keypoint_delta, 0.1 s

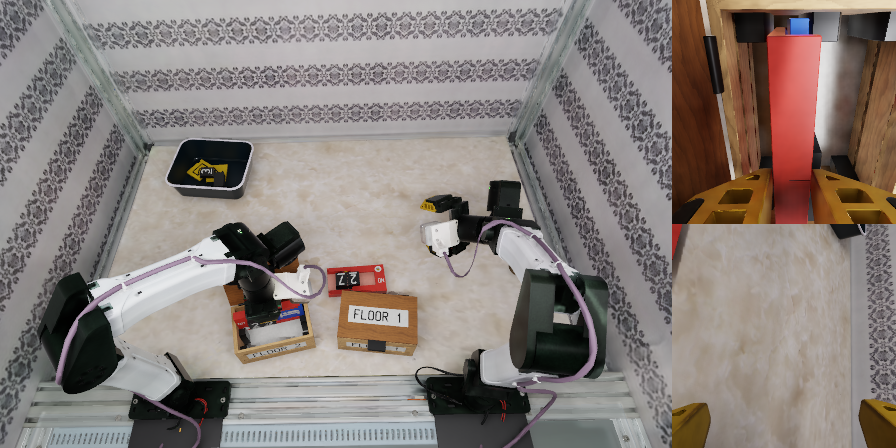R 184 761 509, -69 53 48, -14 -76 64, 71. L -165 788 322, 0 100 -1, 22 -1 -98, 16. Camera 893, -2 83 56, 100 3 0

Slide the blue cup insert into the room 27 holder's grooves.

R500500500499496502500503497 L508508502498501521505500490
